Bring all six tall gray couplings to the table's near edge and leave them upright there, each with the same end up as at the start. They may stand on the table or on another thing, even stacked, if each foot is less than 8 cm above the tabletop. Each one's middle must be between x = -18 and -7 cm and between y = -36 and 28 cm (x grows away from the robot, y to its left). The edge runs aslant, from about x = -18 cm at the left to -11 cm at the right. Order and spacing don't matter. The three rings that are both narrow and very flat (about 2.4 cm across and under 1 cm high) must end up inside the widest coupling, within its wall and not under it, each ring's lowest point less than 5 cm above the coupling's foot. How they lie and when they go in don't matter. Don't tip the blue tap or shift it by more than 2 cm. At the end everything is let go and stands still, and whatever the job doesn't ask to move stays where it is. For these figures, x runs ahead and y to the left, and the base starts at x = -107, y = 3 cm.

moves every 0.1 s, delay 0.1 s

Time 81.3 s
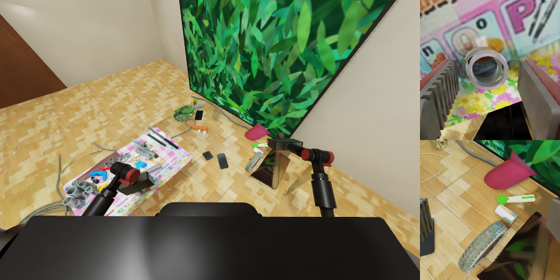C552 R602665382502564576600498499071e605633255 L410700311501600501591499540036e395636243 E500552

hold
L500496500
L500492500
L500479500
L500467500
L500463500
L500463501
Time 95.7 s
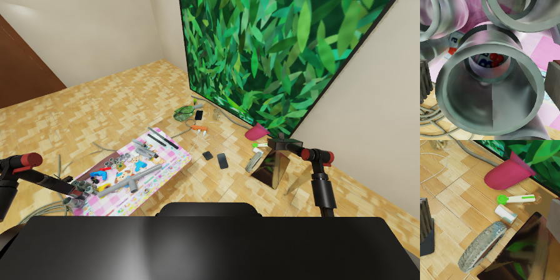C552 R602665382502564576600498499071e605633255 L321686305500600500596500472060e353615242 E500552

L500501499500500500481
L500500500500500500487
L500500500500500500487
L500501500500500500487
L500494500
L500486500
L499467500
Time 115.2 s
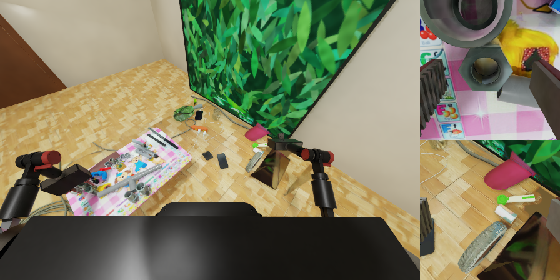C552 R602665382502564576600498499071e605633255 L336686309500600501572500569052e362622244 E500552

L500514499
L500514499
L500508500
L500505500
L500507500
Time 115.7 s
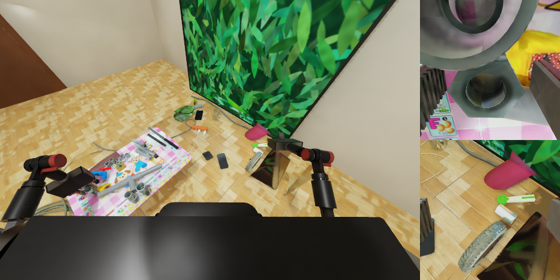C552 R602665382502564576600498499071e605633255 L336691309500600501572500569052e363623244 E500552

L500504500500500500470
L500501500500500500470
L500501500500500500480
L500501500500500500492
L500500500500500500492
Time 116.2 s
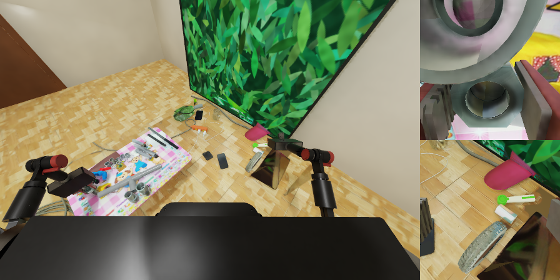C552 R602665382502564576600498499071e605633255 L336693309500600501572500569031e363623244 E500552

L500500500500500500492
L500494500
L500487500
L500474500
L500465500
L499462501
L499462500
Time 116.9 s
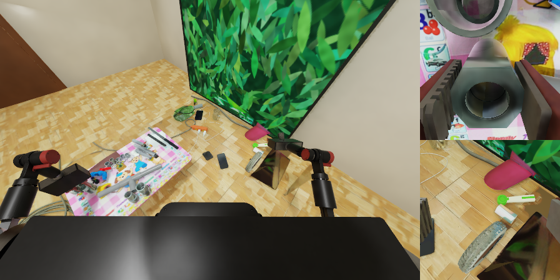C552 R602665382502564576600498499071e605633255 L337679308500600500572500569031e361621245 E500552

L500462500
L500463500
L499479501
L500495501
hold
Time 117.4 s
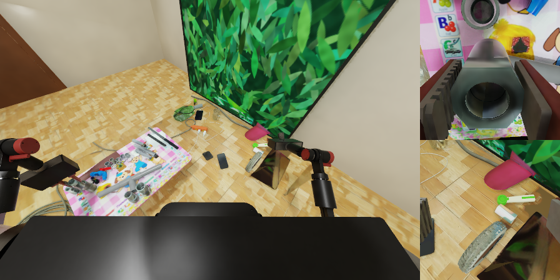C552 R602665382502564576600498499071e605633255 L336664309500600501572500569031e358618248 E500552

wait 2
L504504498499503501490e501502497
L517512494497513503490e504506490
L535522488496524505490e508510481
L553528482496532505490e512513472
L568529476497537502490e514514468
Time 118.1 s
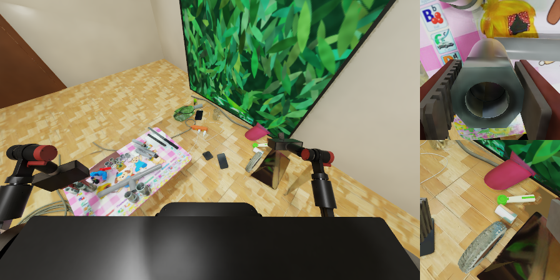C552 R602665382502564576600498499071e605633255 L351672305493600497591508541030e361621241 E500552

L577526471499537498490e515512466
L576518469500533494490e514509467
L564510472501525493490e512506474
L539505482501514495490e507504483
L515501493500505498490e503502495
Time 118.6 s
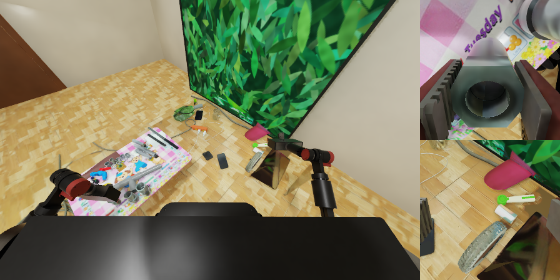C552 R602665382502564576600498499071e605633255 L385680291501600500599500490030e367625228 E500552

L502500498
hold
hold
hold
L500507500
L501513500
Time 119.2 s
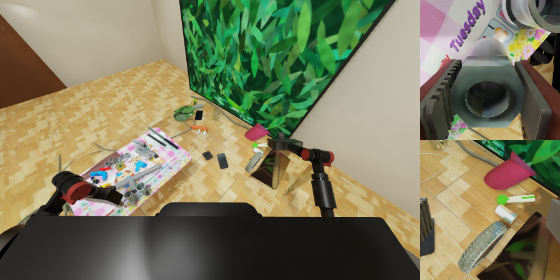C552 R602665382502564576600498499071e605633255 L386681291500600501599500489030e367626226 E500552

L500514500
L500514500
L500512500
L500512500
L500514500
